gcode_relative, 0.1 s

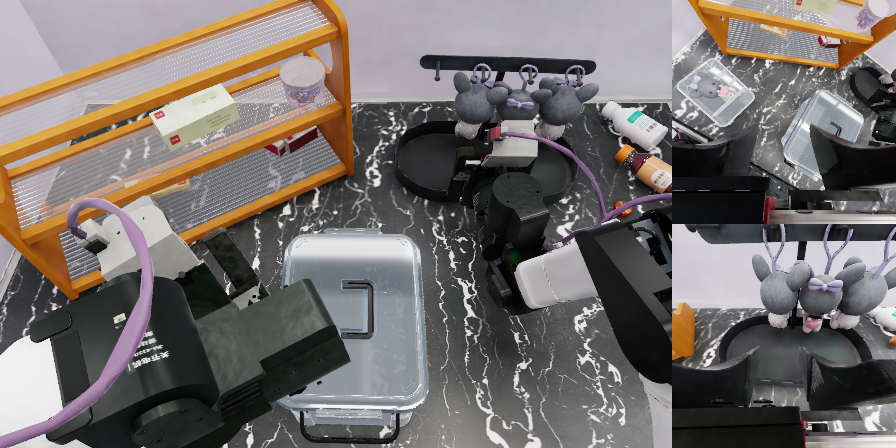R 550 -163 72, 100 2 -3, 2 -100 -4, 57. L 212 157 238, 75 35 -57, 52 -83 18, 78. Camera 4 0 705, 56 7 -83, 4 -100 -6

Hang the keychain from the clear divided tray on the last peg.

T1 G91 G1 X-4.3 Y-3.4 Z9.0 A0.1 B-0.3 C0.4 S57.4
T2 G91 G1 X1.8 Y5.0 Z-1.3 A-0.7 B0.6 C1.7 S75.6
